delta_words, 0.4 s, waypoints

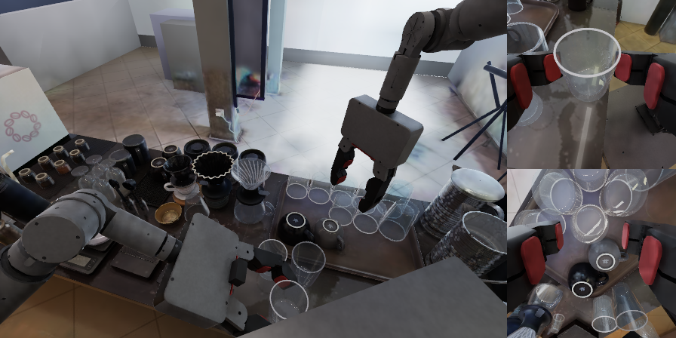R 307 560 507, 1 100 1, 46 0 -89, 106. L 84 582 184, 78 62 -13, -13 -4 -99, 57. Base. Head -18 42. Camera 702, 0 68 74, 100 0 0

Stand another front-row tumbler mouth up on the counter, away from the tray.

R down 1 away 2 tipaway 0 close 1 L right 8 down 27 near 1 tipaway 2 cw 2 tipleft 2 close 11 B500500499 E500499
